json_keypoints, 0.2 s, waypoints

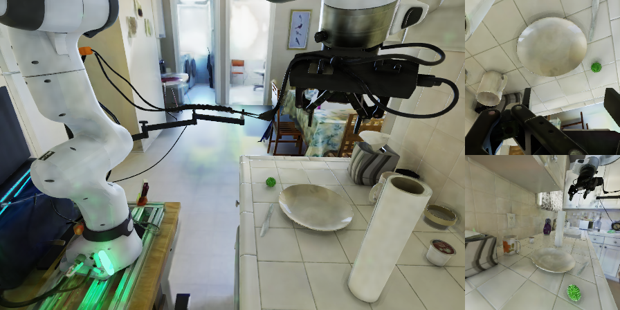R 537 -86 335, 18 37 -91, -90 43 0, 78. Camera 341 -504 490, 1 89 -46, 100 -1 1
{"arm": {"points": [515.5, -129.4, 445.1, 581.4, -106.9, 335.7, 492.9, -64.3, 335.3]}}

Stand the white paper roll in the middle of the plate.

{"arm": {"points": [548.0, -172.1, 438.3, 614.1, -147.3, 329.7, 526.2, -105.0, 329.7]}}
